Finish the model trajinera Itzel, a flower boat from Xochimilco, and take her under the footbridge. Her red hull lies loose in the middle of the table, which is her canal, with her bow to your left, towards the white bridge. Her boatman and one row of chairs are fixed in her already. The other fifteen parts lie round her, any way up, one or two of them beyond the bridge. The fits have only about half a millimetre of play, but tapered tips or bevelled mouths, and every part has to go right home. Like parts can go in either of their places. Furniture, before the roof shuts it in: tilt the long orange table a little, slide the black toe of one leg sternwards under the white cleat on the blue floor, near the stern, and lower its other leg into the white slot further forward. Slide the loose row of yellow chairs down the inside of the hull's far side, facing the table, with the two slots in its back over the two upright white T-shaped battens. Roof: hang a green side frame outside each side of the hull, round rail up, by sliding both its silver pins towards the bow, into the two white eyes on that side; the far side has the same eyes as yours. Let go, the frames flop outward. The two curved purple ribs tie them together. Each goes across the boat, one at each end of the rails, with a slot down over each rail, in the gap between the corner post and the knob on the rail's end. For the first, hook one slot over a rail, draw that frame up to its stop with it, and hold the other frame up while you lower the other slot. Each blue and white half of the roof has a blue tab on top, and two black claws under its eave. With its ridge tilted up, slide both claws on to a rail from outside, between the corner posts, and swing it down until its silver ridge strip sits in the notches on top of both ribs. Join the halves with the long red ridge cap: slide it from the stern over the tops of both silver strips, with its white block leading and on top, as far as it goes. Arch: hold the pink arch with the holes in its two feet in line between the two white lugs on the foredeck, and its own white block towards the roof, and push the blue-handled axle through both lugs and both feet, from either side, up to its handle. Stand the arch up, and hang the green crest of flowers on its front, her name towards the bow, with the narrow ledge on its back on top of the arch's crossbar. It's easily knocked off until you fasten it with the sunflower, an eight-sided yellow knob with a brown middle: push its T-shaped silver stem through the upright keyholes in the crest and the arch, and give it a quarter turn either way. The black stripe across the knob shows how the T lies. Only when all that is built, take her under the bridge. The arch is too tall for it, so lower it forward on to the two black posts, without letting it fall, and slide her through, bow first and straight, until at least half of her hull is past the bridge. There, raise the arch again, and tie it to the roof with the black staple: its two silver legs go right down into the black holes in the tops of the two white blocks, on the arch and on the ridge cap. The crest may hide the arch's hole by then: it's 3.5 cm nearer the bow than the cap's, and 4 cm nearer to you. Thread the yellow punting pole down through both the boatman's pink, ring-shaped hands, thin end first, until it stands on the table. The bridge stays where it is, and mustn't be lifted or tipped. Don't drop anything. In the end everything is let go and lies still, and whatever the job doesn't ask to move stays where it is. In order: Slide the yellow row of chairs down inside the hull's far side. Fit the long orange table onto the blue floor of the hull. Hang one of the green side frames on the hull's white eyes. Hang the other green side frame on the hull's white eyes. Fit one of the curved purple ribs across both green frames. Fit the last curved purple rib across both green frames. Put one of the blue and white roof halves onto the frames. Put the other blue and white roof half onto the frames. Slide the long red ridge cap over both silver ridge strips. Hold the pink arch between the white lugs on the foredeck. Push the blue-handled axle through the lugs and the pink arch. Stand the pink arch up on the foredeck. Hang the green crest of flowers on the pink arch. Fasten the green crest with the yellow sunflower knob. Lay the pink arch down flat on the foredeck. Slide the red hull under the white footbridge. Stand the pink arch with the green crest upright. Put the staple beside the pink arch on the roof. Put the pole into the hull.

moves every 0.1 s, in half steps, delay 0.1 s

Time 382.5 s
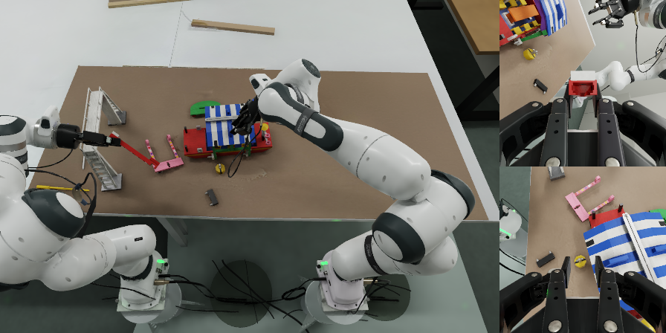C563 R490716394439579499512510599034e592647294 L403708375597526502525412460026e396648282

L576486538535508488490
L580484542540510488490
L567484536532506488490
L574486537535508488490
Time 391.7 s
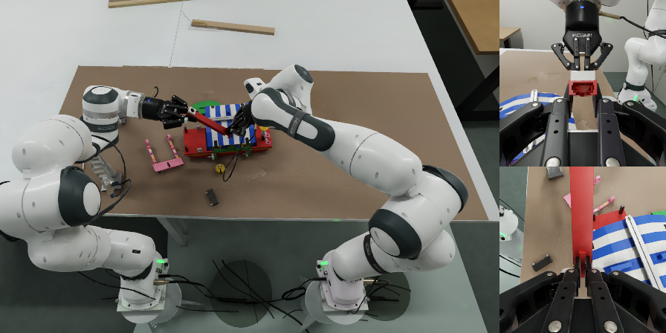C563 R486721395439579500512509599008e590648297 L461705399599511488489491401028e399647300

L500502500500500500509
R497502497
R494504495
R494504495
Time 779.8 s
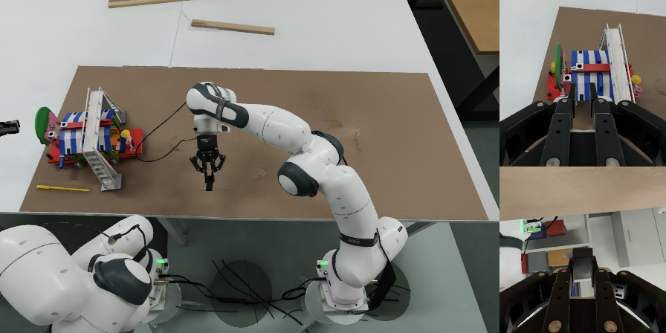C563 R468753361506548413599487500022e549690347 L339679372495570571599497510018e431665252

R514458493489524485490 L550482549496494489500
R515458495488524484490 L554482548496494486500
R514456493489526482490 L560482547495492482500
R514454493487528481490 L571482552493492478500
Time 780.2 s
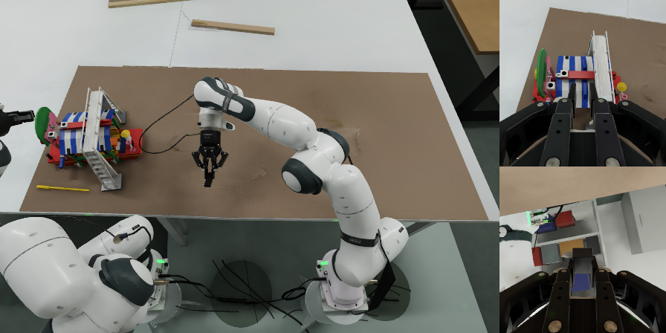C563 R469748362498542409598482490022e552687348 L348677379498571571599492511018e431665252

R514462491490524484490 L561484543493494481500
R514462493489524482490 L566486540490494478505
R511462494489528482490 L573488538488494474505
R511460496487530481490 L583486542487494472505
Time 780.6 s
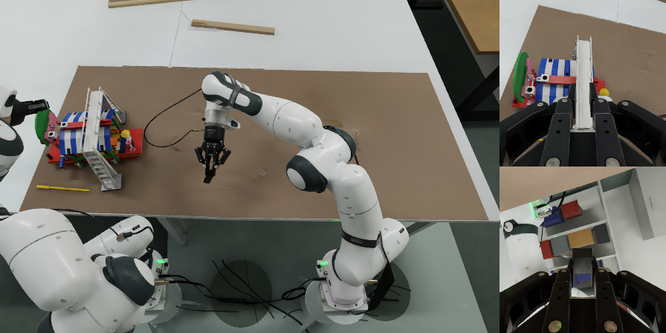C563 R470743363490536407595475481022e555684347 L357676386502572570598484513020e431664254

R510470495490526484490 L569488534489494477500
R510472498490528484490 L570490533486494477500
R507472498489530482490 L574490534486494474500e483482519
R506470500487534481490 L586490539483494471500e479480521
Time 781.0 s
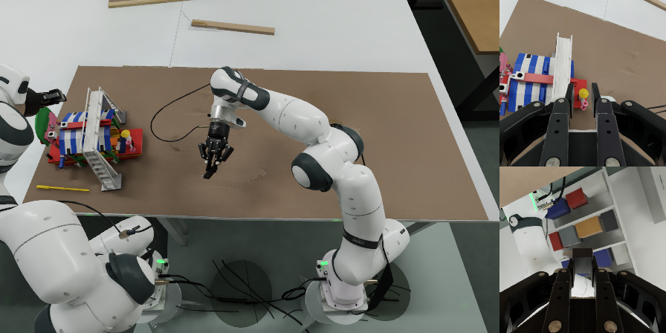C563 R471738364482530406591469472022e558680347 L368675392509574567595474516023e431662256

R507476498490528484490 L571490531484494475500
R508478499492528482490 L574492531484494475500
R508478499492530482490 L577492531481494473500
R509476502489532479490 L587492534480492471500
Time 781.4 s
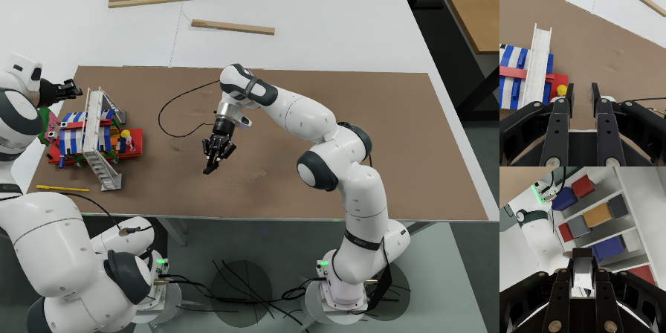C563 R472734366472526407585462464022e562676345 L379674396516576563592465519023e429661257

R508480499490528484490 L571492528482494478500
R510480501490528484490 L573492530480494477505
R510482504489530482490 L578492529479494476505
R512480505489534479490 L588492533476492473505
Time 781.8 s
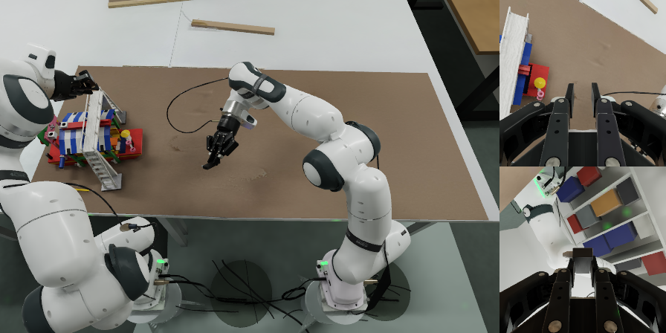C563 R473730368463522410578455457022e565672343 L390674401523578559587456523025e427659260

R511484502490528481490 L572492527479494479500
R513484503490528481490 L575494527476494479500
R512486505487530481490 L580494528473492479500
R512486508486534480490 L590494531472492478500
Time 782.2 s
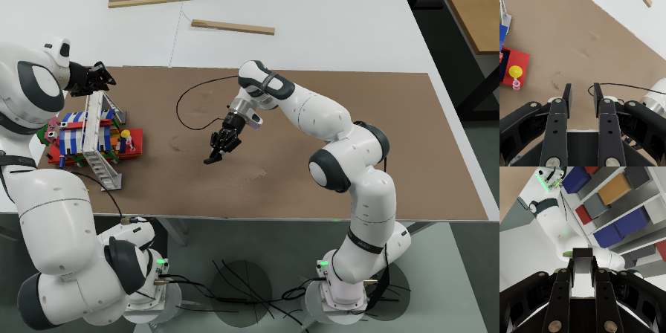C563 R474727371454519413570448451022e569669341 L402674405530580552581450529028e426656264

R511490502489528482490 L574492525476494482500
R514492505489528482490 L574494525475494483500
R515492508487530481490 L578494524472492480500
R516490512486532480490 L590496529469492481500
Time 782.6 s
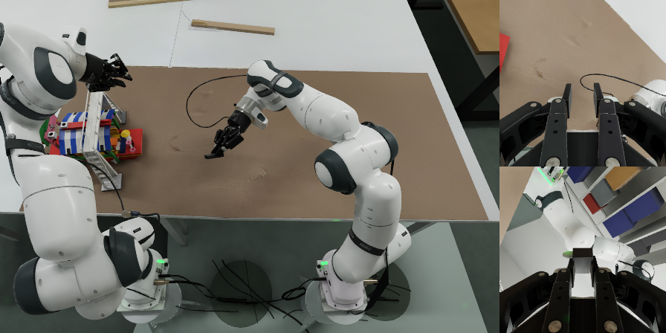C563 R475725374444516418561441447022e572665338 L413675409536582545576446537028e424654269

R516494506489528482490 L572494524474494485500
R517494507489528482490 L575496524472494486505
R518496510487530481490 L578498524471492485505
R518496513486532480490 L591500524468492485505
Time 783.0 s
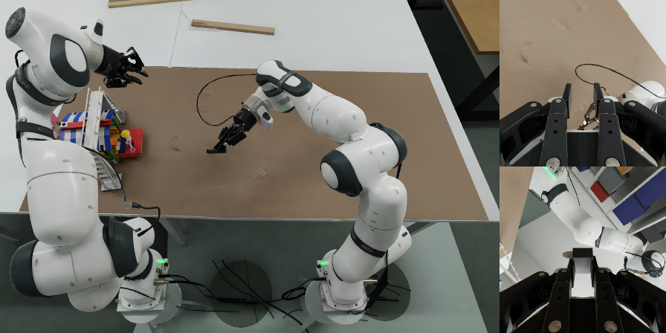C563 R477723377436515425551435444022e575662336 L425675413541583537571445545030e422652275

R517498507486528482490 L573498520474494487500
R519500509486528482490 L576500519472494489500
R521502513485530481490 L578502518471492490500
R521504519483532480490 L589504520468492491500
